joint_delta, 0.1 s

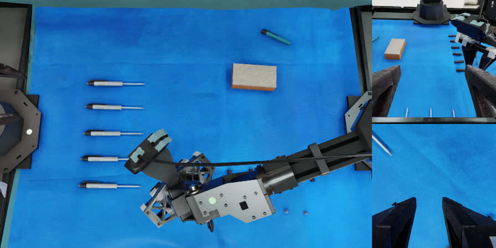R joints 20 31 -15 -20 64 72, -125 50 81, 22 27 -94, 71 -70 -4, 26. L joints 1 -89 68 -3 25 1, -5 286 289, -2 -100 -6, -100 1 4, 63. Camera -167 20 769, 24 -1 -97, 0 -100 1

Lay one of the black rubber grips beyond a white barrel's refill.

R507433619528525668499
